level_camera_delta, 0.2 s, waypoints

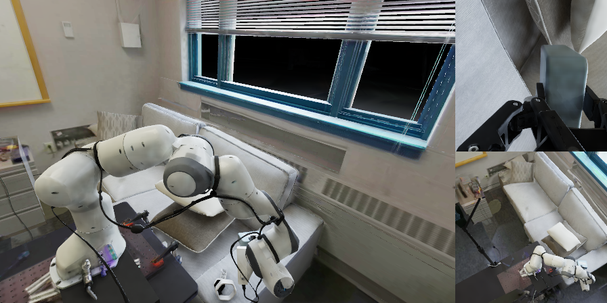R 148 808 709, -16 48 86, -6 -88 48, 39. Camera 1058, 2 44 90, 100 -5 0

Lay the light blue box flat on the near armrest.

R507552504502499498461
